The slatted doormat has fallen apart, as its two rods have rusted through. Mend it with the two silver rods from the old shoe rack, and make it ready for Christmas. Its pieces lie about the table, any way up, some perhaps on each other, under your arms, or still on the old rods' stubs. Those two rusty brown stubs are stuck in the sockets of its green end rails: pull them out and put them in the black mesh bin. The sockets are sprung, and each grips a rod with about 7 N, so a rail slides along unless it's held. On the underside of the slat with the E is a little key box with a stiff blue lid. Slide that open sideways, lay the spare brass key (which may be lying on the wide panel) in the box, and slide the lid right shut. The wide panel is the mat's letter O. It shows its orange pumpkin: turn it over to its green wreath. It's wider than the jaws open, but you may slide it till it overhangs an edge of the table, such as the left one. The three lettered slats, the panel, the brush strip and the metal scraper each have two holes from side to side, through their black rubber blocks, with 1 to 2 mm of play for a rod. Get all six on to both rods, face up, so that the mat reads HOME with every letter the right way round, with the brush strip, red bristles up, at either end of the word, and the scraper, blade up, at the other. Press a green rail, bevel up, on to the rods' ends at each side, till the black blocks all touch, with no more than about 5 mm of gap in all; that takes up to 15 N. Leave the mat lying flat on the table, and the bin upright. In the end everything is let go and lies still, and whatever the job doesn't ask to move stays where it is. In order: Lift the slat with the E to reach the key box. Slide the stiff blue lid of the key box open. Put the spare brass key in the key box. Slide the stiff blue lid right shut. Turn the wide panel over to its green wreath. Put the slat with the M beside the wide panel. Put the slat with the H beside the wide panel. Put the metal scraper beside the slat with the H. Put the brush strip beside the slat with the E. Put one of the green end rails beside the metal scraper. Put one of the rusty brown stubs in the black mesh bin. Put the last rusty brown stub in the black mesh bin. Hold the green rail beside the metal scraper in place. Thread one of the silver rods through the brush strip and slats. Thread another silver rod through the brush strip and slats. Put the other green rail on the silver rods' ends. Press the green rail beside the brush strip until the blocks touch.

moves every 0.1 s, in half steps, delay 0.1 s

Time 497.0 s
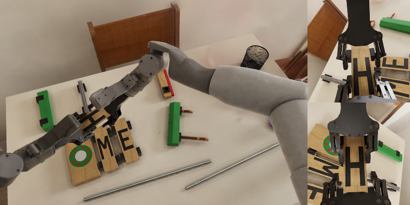C558 R454666338431568476439462569066e566602312 L450665335552547571561538430046e391591223

R512480500
R516474501
R514474498
R508482499
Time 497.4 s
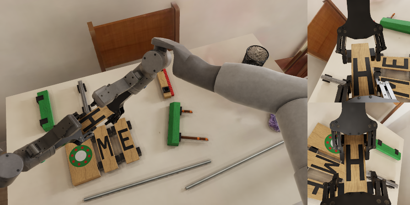C558 R457663339431569477439462569066e568601312 L450665335552547571561538430046e391591223

R511482498498500500500
R514478498498502500500
R518474501498504502500
R518476501498506502500
